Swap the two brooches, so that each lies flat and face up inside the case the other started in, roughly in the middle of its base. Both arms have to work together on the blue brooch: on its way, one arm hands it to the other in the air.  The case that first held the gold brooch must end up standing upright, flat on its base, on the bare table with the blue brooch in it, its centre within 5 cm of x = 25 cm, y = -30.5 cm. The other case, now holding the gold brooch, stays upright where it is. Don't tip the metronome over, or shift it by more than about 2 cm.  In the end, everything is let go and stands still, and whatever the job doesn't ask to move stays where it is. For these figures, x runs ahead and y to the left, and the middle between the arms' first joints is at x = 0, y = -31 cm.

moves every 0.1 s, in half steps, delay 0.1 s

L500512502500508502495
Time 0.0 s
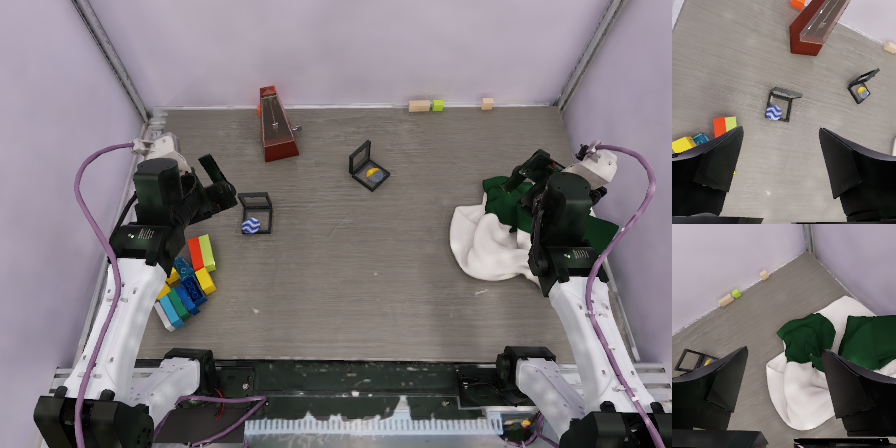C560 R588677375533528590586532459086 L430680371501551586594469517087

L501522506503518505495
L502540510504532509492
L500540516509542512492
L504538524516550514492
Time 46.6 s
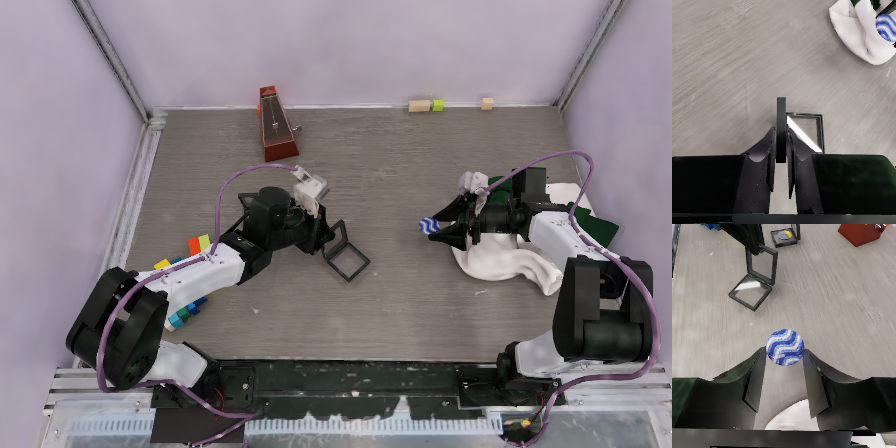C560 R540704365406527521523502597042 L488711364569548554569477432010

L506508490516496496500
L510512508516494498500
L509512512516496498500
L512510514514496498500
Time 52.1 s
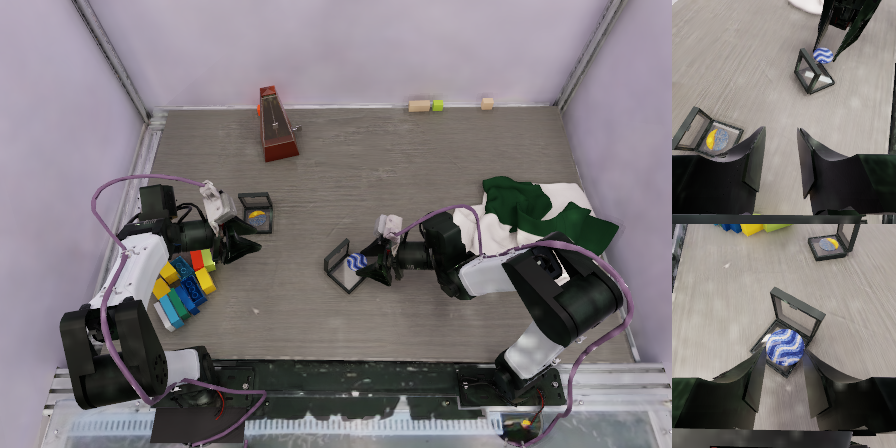C560 R502720351405527516517501599042 L451701357590531532534497406035

hold
hold
hold
hold
hold
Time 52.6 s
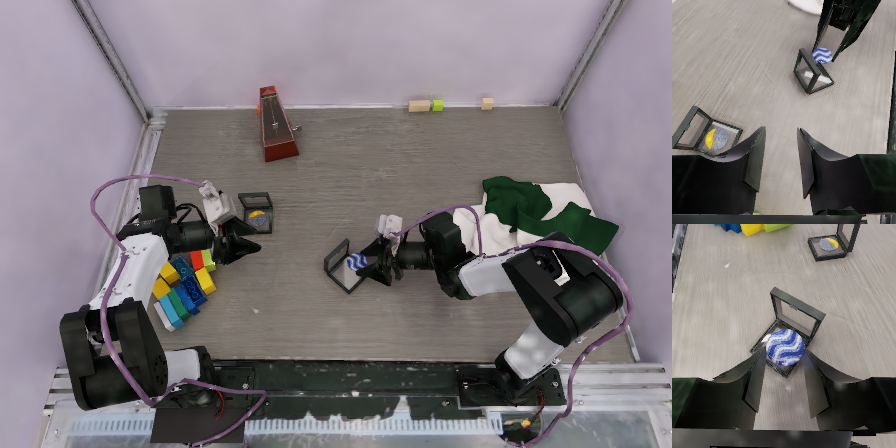C560 R502720351405527516517501599042 L451701357590531532534497406035

hold
hold
R489514497
R479526497
R479524499
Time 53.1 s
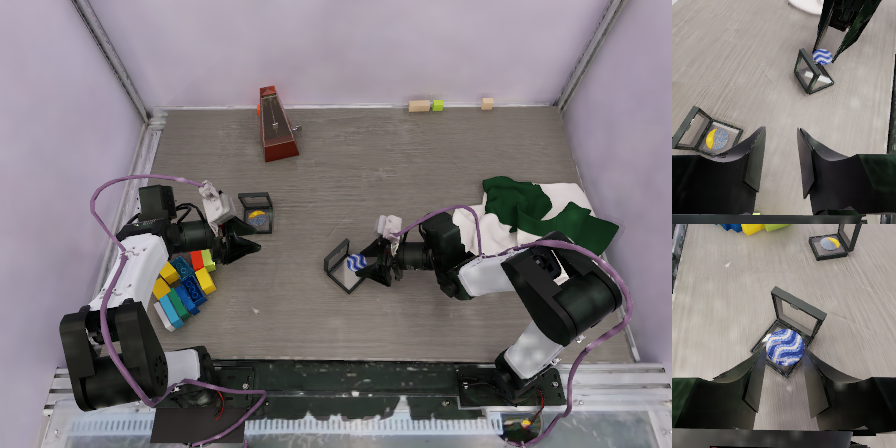C560 R501721351405527515516502599042 L451701357590531532534497406035

R479516505
R479502514505504505500
R477502514507504504500
R479502514505504505500
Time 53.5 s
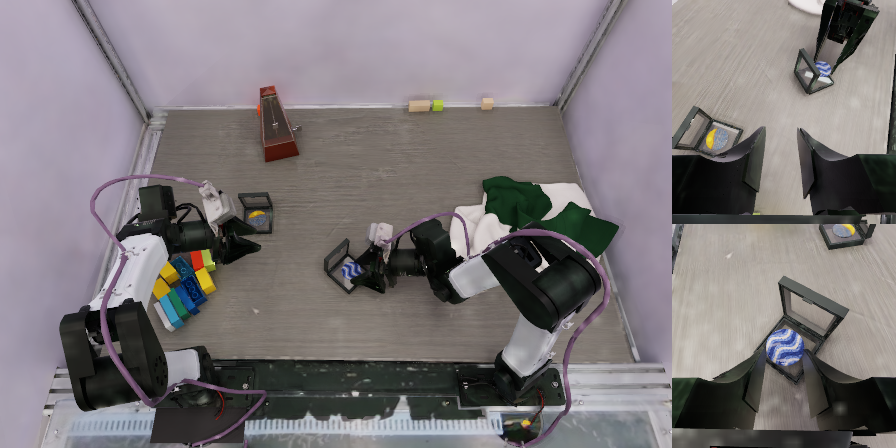C560 R498727349405530513515504599042 L451701357590531532534497406035

R484492517507504504500
R486490518508504506500
R488492519508504506500
R490494517507502504500
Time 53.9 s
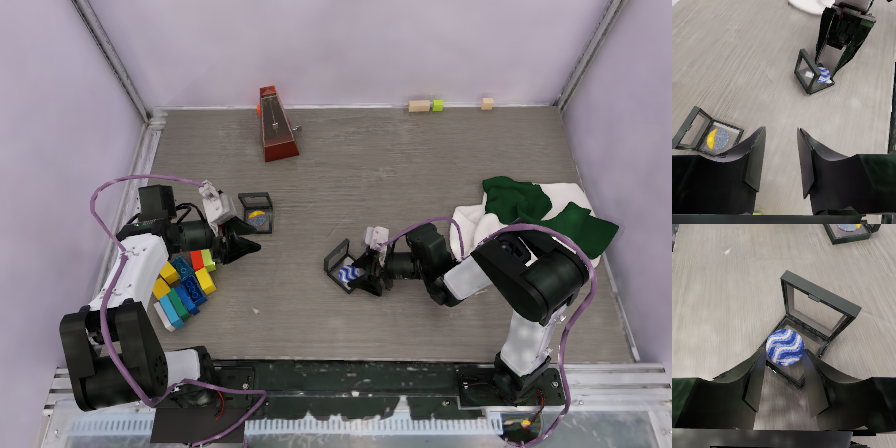C560 R497729348406530513515504599042 L451701357589531532534497406035

R492494517505502505500
R493494514505502505500
R493496514505502503500
R495496512
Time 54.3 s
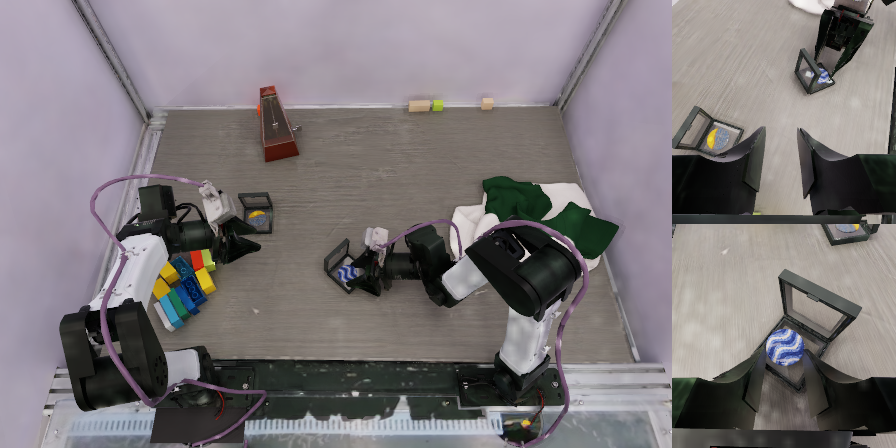C560 R497730349405529514515503599042 L451701357589531532535497406035

R497496511
R497496511
R497496511
R497496511
R496496509
R496496509
R498496507
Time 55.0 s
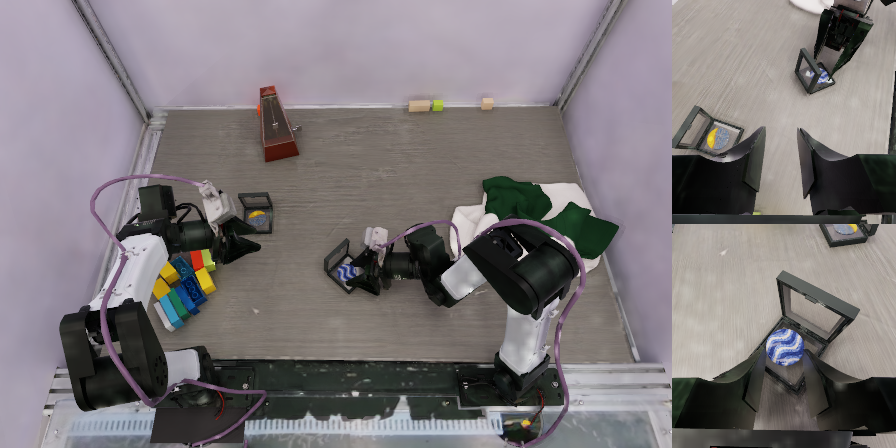C560 R496730350405528514516502599042 L451701357589532532535497406035

R499496504
R499498502
hold
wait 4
R500498500500500502514
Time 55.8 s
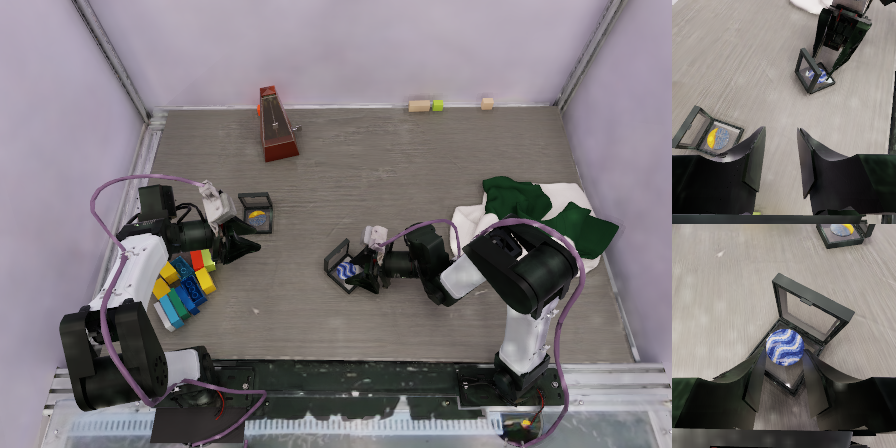C560 R496730350405528515516502599042 L451701357589532532535497406035

R500498500500500502509
R500500500500500502506
hold
hold
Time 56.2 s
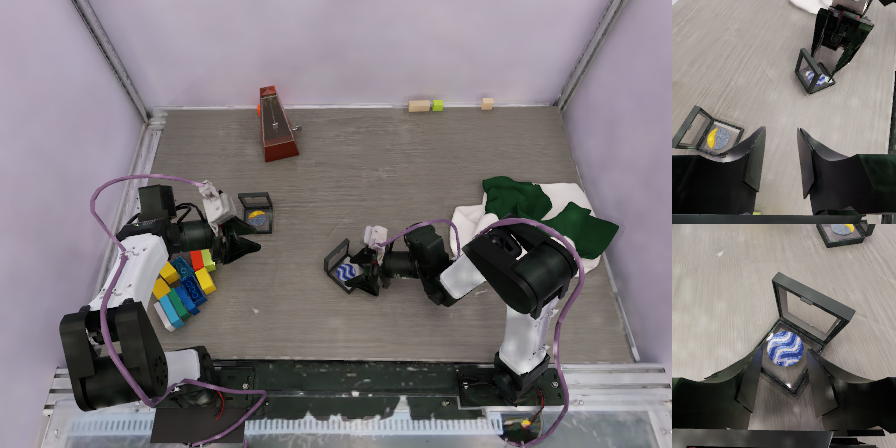C560 R496730350405528515516502599051 L451701357589532532535497406035

hold
hold
R501490498
R501484498
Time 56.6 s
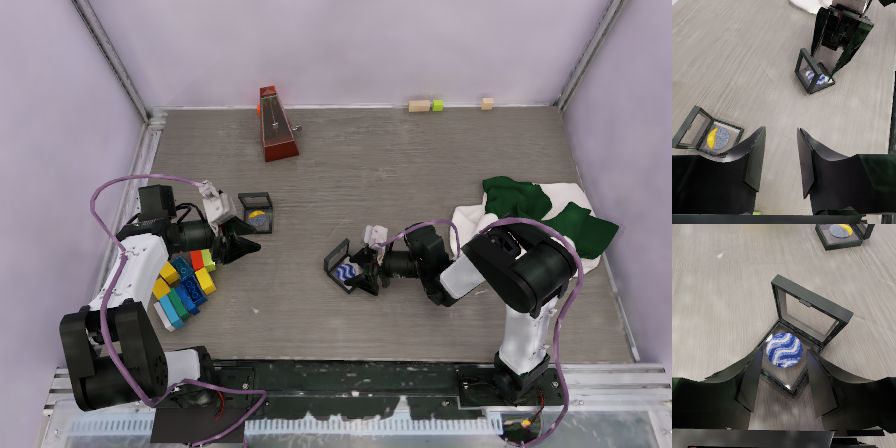C560 R496729351405527516517501599051 L451701357589532532535497406035

R501478498
R501470498
R512468497
R521472495
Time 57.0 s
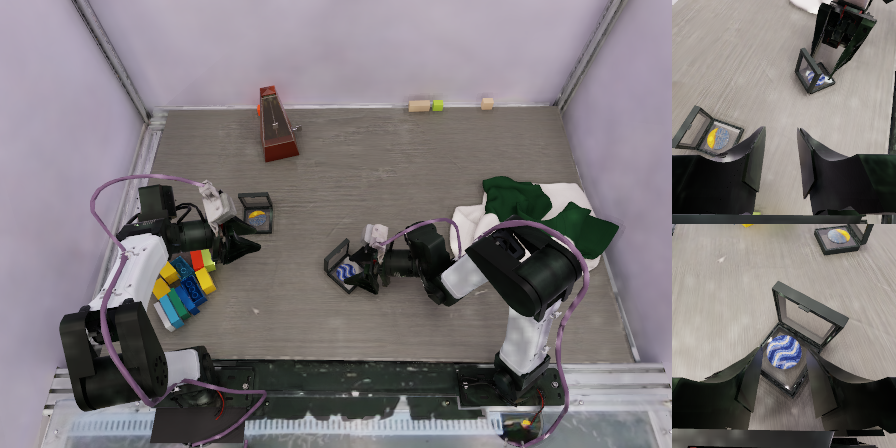C560 R496727351405526516517501599051 L451701357589532532535497406035

R552456487
R579442480495498495500
R600438472495496495519
R602446464494494493519
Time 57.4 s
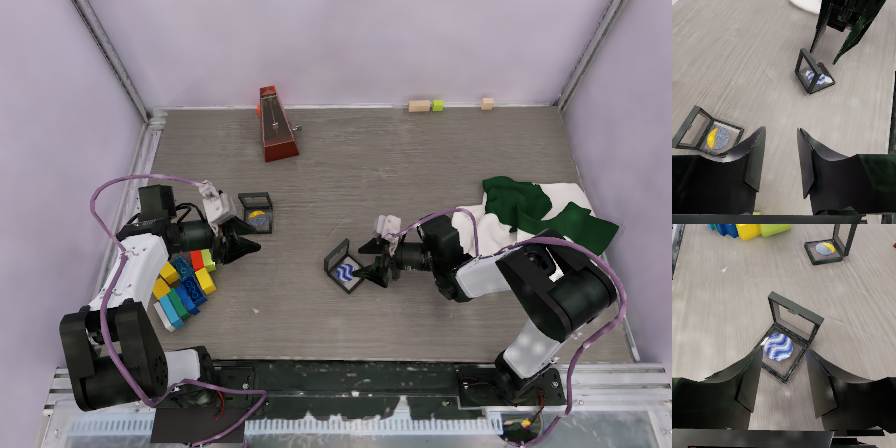C560 R502717352405524519519499598053 L451701357589532532535497406035

R585484454487490491513
R569510447482488488500
R541528448481488490500
R522530455482488492500
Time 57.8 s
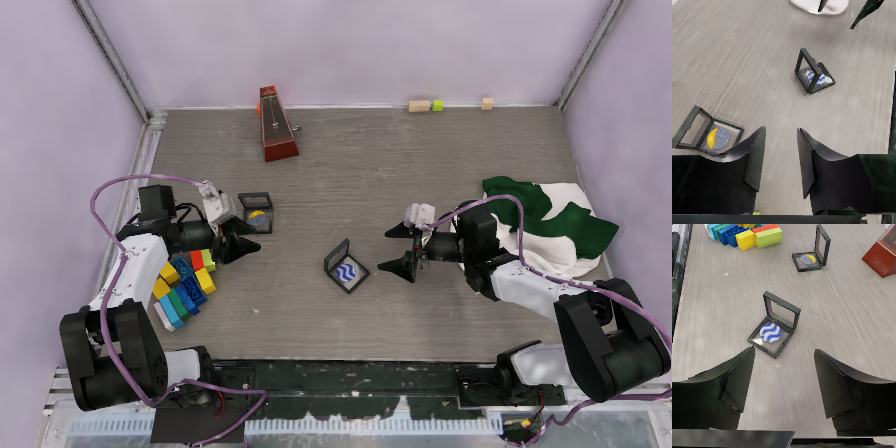C560 R515707352405523521521496598069 L451701357589532532535497406035

R510526465486490495500
R507522471491492496500
R506518476493494496500
R507516478493494496500
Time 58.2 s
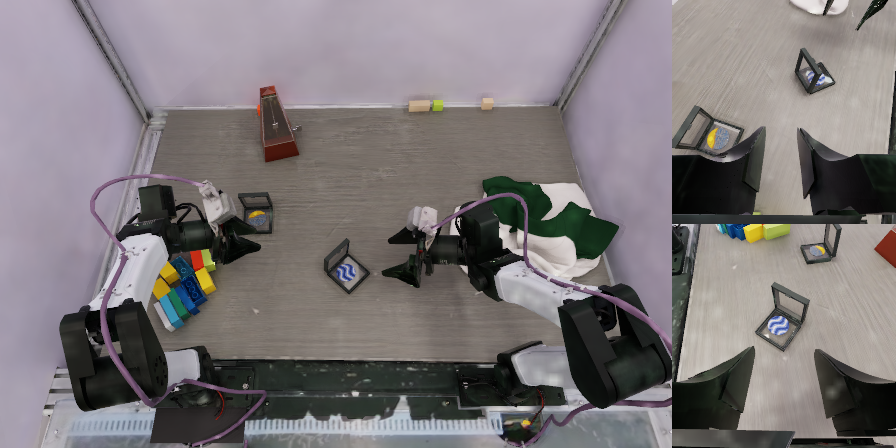C560 R516709349405525517518499598069 L451701357589532532535497406035

R506514482493496498500
R505508488
R502502493
hold
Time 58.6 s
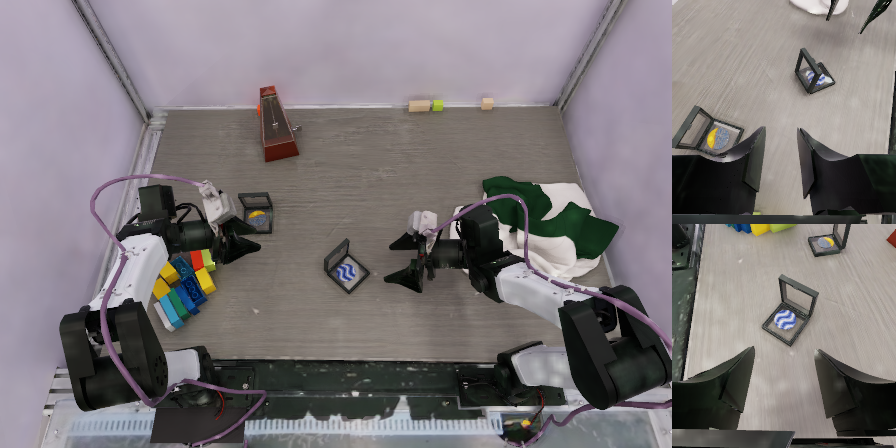C560 R517711347405527515516502599069 L451701357589532532535497406035

R498496500
hold
hold
hold
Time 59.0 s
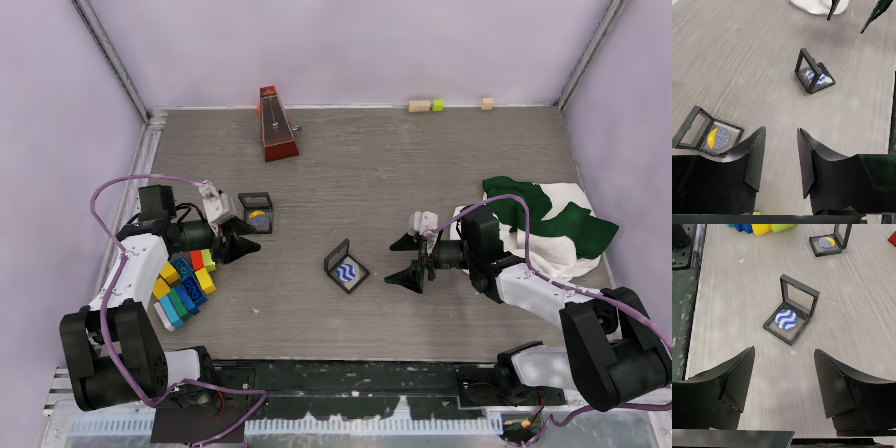C560 R517711347405527515516502599069 L451701357589532532535497406035

hold
hold
hold
hold
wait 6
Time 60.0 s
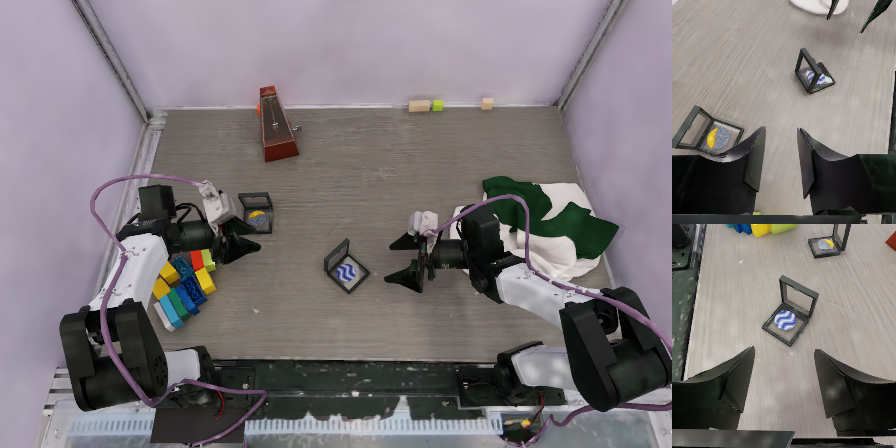C560 R517710347405527515516501599069 L451701357589532532535497406035

done
